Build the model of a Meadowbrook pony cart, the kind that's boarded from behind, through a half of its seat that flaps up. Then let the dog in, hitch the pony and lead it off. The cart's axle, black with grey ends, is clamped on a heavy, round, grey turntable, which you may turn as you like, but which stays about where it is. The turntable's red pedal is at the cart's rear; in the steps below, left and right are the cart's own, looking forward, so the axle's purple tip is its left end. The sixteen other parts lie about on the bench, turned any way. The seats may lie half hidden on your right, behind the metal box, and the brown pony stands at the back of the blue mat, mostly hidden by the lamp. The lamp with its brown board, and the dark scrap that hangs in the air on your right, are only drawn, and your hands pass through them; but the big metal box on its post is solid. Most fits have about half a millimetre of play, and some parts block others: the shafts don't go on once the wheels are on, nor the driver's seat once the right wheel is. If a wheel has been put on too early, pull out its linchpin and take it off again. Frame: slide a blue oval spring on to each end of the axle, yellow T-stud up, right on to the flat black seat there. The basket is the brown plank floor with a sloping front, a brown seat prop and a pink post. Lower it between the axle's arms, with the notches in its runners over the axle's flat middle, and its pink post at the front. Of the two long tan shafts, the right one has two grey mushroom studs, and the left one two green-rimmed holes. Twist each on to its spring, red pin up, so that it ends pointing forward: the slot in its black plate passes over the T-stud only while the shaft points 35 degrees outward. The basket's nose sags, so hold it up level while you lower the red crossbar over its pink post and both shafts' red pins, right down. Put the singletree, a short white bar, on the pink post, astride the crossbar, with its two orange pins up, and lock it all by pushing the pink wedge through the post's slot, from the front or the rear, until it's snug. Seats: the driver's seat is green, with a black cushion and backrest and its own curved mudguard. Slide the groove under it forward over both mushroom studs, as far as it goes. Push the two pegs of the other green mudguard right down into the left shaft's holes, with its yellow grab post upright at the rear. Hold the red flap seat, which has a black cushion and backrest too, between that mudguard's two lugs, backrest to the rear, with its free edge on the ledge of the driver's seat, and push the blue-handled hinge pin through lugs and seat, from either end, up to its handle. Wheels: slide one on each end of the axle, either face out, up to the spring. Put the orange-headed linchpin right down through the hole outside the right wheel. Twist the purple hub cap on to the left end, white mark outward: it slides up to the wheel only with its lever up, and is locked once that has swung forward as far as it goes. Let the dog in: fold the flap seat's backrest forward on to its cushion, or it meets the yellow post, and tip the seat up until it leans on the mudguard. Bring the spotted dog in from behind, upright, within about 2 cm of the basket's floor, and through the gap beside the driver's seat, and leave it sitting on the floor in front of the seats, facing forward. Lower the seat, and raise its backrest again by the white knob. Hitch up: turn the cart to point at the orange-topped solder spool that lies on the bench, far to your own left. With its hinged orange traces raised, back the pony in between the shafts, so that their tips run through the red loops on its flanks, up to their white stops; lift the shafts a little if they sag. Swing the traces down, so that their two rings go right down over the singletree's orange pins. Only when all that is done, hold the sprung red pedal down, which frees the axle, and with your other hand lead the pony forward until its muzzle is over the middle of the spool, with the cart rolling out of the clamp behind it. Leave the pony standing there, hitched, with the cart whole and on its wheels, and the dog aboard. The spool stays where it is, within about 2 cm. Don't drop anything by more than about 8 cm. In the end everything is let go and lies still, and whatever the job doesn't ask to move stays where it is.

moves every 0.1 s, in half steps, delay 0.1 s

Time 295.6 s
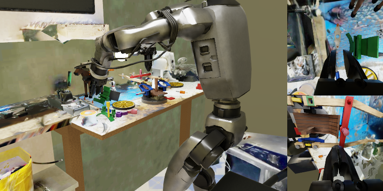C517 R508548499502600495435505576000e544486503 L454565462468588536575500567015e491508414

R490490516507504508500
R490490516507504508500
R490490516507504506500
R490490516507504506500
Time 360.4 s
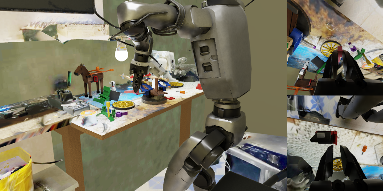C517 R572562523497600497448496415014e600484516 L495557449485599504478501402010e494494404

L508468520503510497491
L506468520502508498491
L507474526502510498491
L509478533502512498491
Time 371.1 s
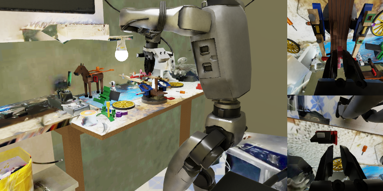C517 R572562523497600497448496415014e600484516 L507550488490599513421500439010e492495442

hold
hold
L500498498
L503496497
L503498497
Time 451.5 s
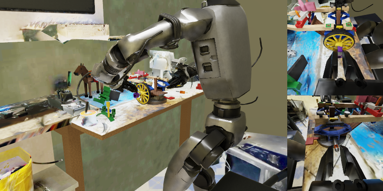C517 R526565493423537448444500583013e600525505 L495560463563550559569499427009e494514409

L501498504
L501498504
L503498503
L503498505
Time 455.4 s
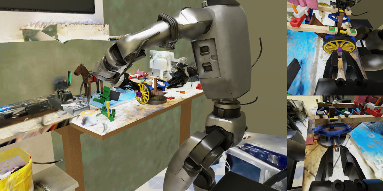C517 R526565493423537448445500583013e600525505 L497560467571550550566477429009e493515415

L495502505478498477492
L495502505478496477492
L495502505478496479492
L495500505485496486492
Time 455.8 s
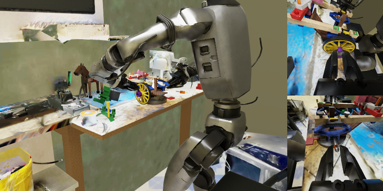C517 R526565493423537448445500583013e600525505 L497561467576547544563462432009e492516419

L497500503493496492492
hold
hold
hold
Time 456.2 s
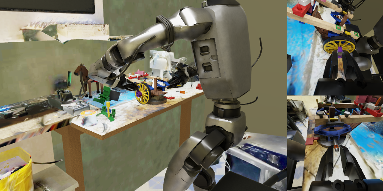C517 R526565493423537448445500583013e600525505 L496561468578546543562457434009e492516422

hold
hold
hold
hold
hold
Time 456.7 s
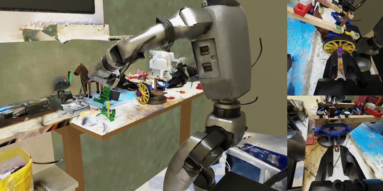C517 R526565493423537448444500583013e600525505 L496561468578545544562456435009e492517422

hold
L498500502500500500514
L498500502500500500514
L498500500500502502511
L495500493
L497500493
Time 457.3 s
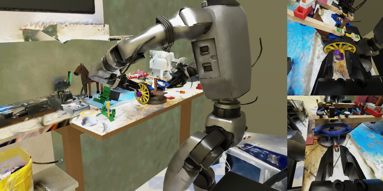C517 R526565493423537448444500583013e600525505 L497561469578544544562456434021e492517423

L495502493
L495502493
L495502493
L497502493
L495502493
L495502493
L495502493
L495502493
L497502493
L497502493
L497502493
L495502493
L495502495
L497502495
hold
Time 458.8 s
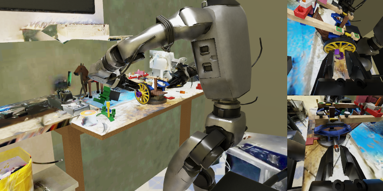C517 R526565493423537448444500583013e600525505 L497561468578545543562456434021e492517422

hold
L500500498498500500518
L498500498498500500518
L498500498498500500511
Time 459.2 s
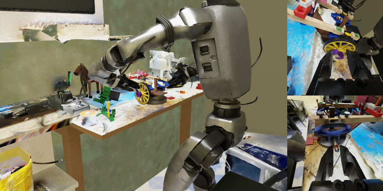C517 R526565493423537448444500583013e600525505 L497561468578545543562456435038e492517423

hold
hold
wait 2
L494492499
L488484497
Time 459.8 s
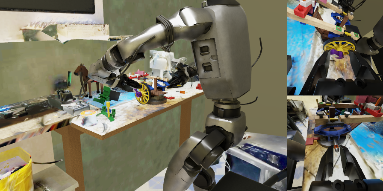C517 R526565493423537448444500583013e600525505 L496560468578545543561456434039e492516422

L483476494505500505500
L482474488510498510500
L490480492510500508500
L495480493516502512500
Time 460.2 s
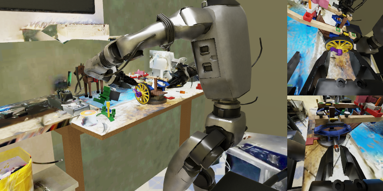C517 R526565493423537448445500583013e600525505 L493556466576548545564461434039e491514420

L497482487521500517500
L496484489517500514500
L500482492519502514500
L498480491523500517500
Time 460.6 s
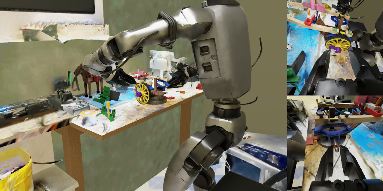C517 R526565493423537448445500583013e600525505 L491554464572550549567471431039e492511415

L498482489520500512500
L502488498513500505500
L503494505
Le498492502
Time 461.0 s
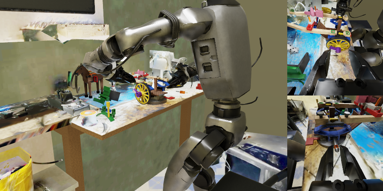C517 R526565493423537448445500583013e600525505 L491552463569550553568482429039e492510411

Le498492502
hold
L500504498
hold
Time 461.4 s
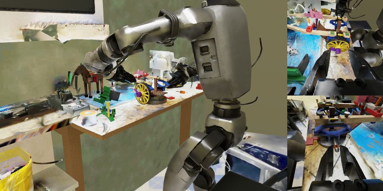C517 R526565493423537448445500583013e600525505 L492552463569549553567482428039e492509411

hold
hold
R502500498500504500500
R505500495500508500500
R508500493500512500500
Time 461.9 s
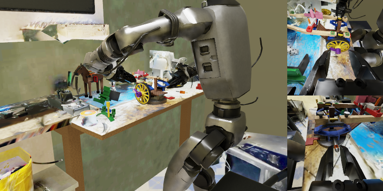C517 R526564493421536450447500585013e601525505 L491551463569549553568483428039e492509411

R508502493500510498500
R508502491500508498500
R508502490502506498500
R511502488500506498500
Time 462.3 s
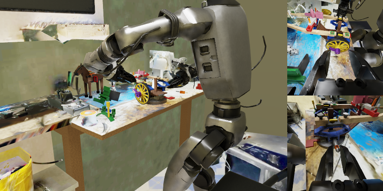C517 R527564492417536457454500589013e604525504 L491552463569549553568482429039e492509411

R511504486500506498500
R509504486
R507504487
R506506489
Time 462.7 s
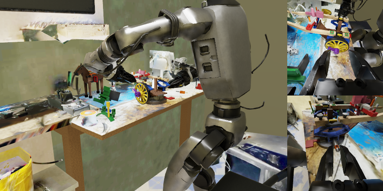C517 R528564492415536461458499591013e605525503 L491552463569549553568482429039e492509411

R506506489
R506506489
R506506489
R506506489
R506504491
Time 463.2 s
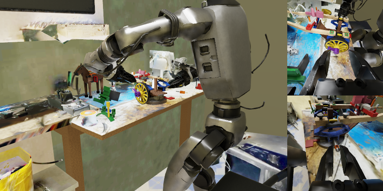C517 R528564491416536461457499590013e605525503 L491552463569549553568482429039e492509411

R506504491
R504502493
R503502495
R503502497
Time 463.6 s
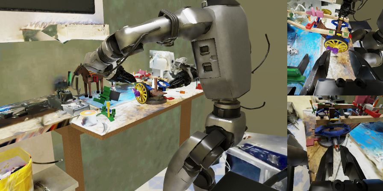C517 R528564491416536460457499590013e606525502 L491552463569549553568482429039e492509411

R503502497
R503502497
R503502497
R501502496
R501502496
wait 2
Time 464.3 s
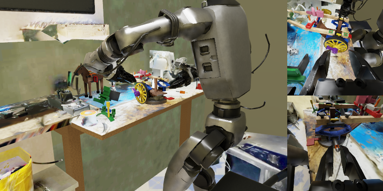C517 R528564491416536459456500590013e606525502 L491552463569549553568482429039e492509411

hold
L490502506491502512516
L479504512483504523516
L480506508483504523510
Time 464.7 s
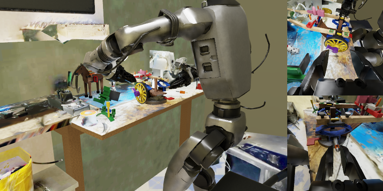C517 R528564490416537459456500590013e606525502 L489552464566555552569484429054e491508412

L482508508481504522500
L481508510480506526500
L483504511483504521500
L483508511483506523500
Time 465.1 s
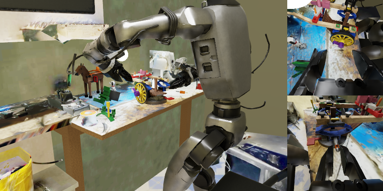C517 R528564490416537459456500590013e606525502 L486552465559567545570486429056e490505414

L479508514480506526500
L481504512485506521500
L479506510483504523500
L475506513480504526500
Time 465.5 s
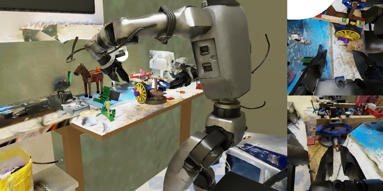C517 R528564490416537459456500590013e606525502 L482553467550579535569488429056e489503418

L479504512485504523500
L479506510482504525500
L475504513482504529500
L479500514485504523500
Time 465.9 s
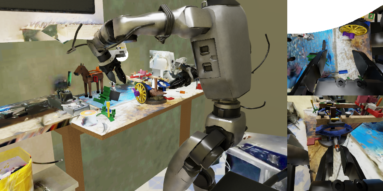C517 R528564490416537459456500590013e606525502 L479554468540588527570491429056e489501421

L479502512485504523500
L477502511485504523500
L477500513484506525500
L477500511485504523500
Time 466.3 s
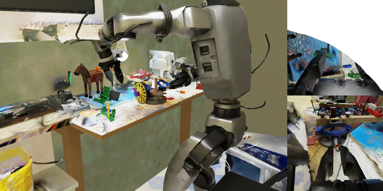C517 R528564490416537459456500590013e606525502 L475555471528595517568493427056e489500426

L473498511485504523500
L475498513487502524500
L477498509489502520500
L480496508490502518500
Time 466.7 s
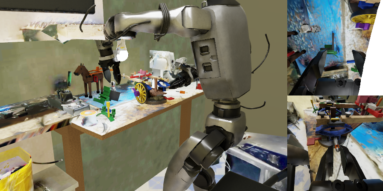C517 R528564490416537459456500590013e606525502 L472556472517598508568495427056e489499430

L481496510490504518500
L481494512490504518500
L481494510492502517500
L482494508493502515500
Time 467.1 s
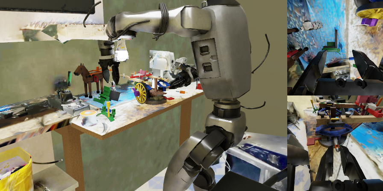C517 R528564490416537459456500590013e606525502 L470556473509600503567496426056e489499433

L484494509495502513500
L486492509496502511500
L486492509496502511500
L488492510495502513500
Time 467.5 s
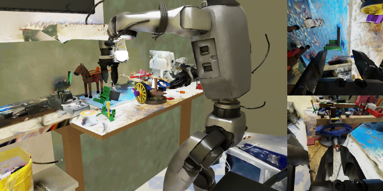C517 R528564490416537459456500590013e606525502 L468556474505600500567497426056e490499435

L488492508495502513500
L486492509495502513500
L488492510496504511500
L487492512496504511500
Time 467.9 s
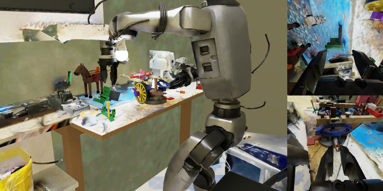C517 R528564490416537459456500590013e606525502 L467557474500600496566497425056e490499437

L484490509495502513500
L485490511495504513500
L486490509495502513500
L488490508496502511500
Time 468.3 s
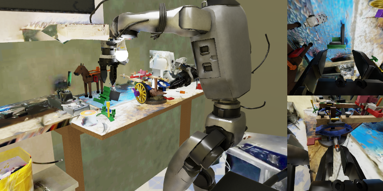C517 R528564490416537459456500590013e606525502 L466557475496600494565498424056e491499439

L490490506498502510500
L490490506499502506500
L492490507
L492488507
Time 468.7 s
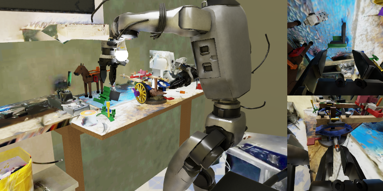C517 R528564490416537459456500590013e606525502 L465557475494600492566498425056e491499440

L494488507
L494490507
L494490507501502506500
L494490507501502506500
L494490507
L493490505
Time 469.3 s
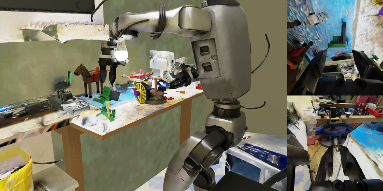C517 R528564490416537459456500590013e606525502 L466557475494600492566498425056e491499440

L493490505
L494490507
L494490507
L494490507
L494492507
L492496507
L492498507
L492500507
L493502505
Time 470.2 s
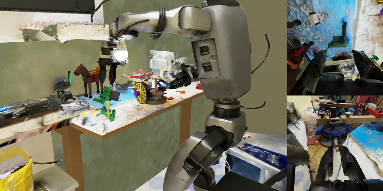C517 R528564490416537459456500590013e606525502 L465557475494600493566498425056e491499440

L493504505
L493502503499500506500
L493502503
L495502503
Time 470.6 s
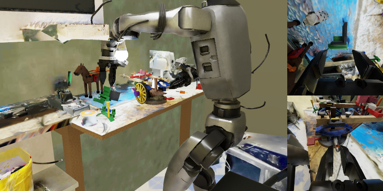C517 R528564490416537459456500590013e606525502 L465558475493599492566499425056e491500440

L495504505
L493504505
L493502505
L493500503
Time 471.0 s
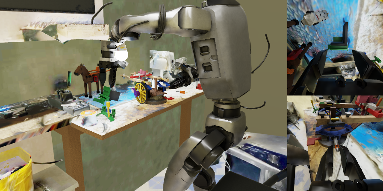C517 R528564490416537459456500590013e606525502 L465560475493599492566499425056e491501441

L495498503
L495496505
L495494505
L495494503
L495494503
L495494503
L495494503
L495494503
L495494503
L495494503
L495494503
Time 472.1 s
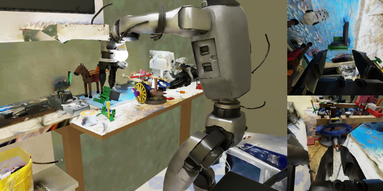C517 R528564490416537459456500590013e606525502 L465560475493599492566499425056e492501441

L497496505
L499496506
L499496504
L498496502
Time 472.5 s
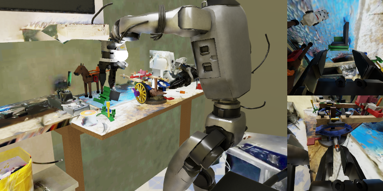C517 R528564490416537459456500590013e606525502 L465560475492599492565499424056e492501441

L498496502
L496500501
L496504501
L496506501
L498510502
L500512500
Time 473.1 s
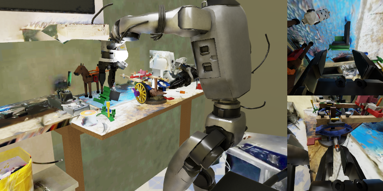C517 R528564490416537459456500590013e606525502 L464561475491599492566500425056e492501441

L500512500
L498508498
L498508498
L498510498
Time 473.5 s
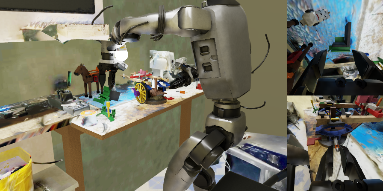C517 R528564490416537459456500590013e606525502 L464562475491599492565500424056e492502442

L498510498
L500512498
L500510498
L500512498
